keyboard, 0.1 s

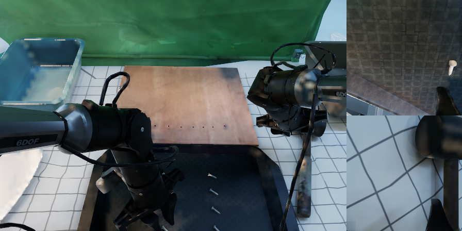R 312 458 378, 61 77 20, 78 -53 -33, 37. L -9 482 167, 25 93 -27, 72 1 70, 18. Camera 531, 2 74 67, 100 -3 0

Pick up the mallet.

L> r1
